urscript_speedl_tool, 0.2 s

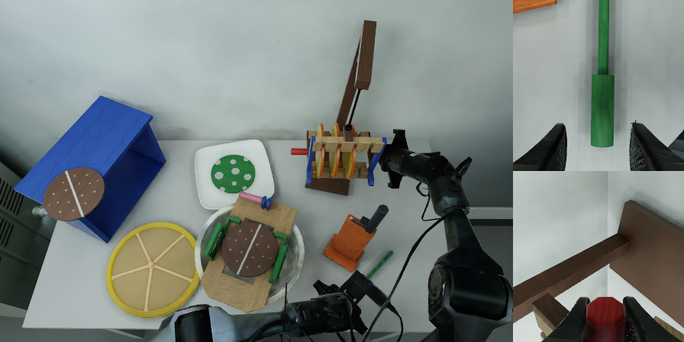R 310 753 500, -22 68 70, -2 71 -70, 17. L 189 886 153, 26 93 24, 67 0 -74, 33. Camera 944, -2 86 51, 100 2 0

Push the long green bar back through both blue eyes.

speedl(in_tool([-0.002, -0.025, 0.028, -0.06, -0.25, -0.25]), a=5) # right
rq_move(255) # right
speedl(in_tool([0.000, -0.001, -0.003, 0.00, 0.00, 0.00]), a=5) # left
rq_move(168) # left
